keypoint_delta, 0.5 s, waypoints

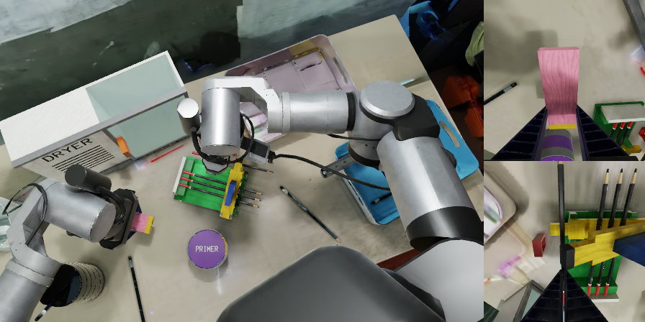R -55 911 240, 0 100 0, -24 0 -97, 5. L -241 910 91, 6 100 4, 24 -6 97, 40. Camera 982, 0 97 25, 100 0 0

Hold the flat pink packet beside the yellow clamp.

R539415574504499494493499510 L558481477501476541513485624
